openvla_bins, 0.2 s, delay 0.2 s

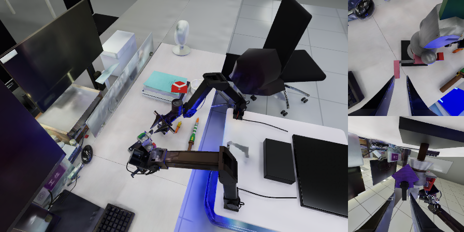R -110 73 1085, -73 53 -43, 67 68 -30, 31. L -141 217 935, -32 19 93, 74 -56 37, 24. Camera 1023, 0 -62 -79

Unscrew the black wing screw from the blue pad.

126 130 127 128 128 128 86 128 128 128 128 128 128 73
